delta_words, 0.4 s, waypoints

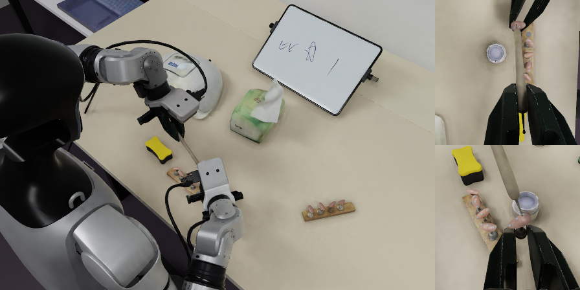R -32 696 429, -28 48 83, 95 -1 32, 10. L -88 604 484, 29 92 -27, -67 0 -74, 8. Camera 739, -1 80 60, 100 1 0

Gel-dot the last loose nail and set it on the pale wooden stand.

R left 1 down 2 near 2 tipaway 0 close 6 L right 0 tipaway 0 close 8
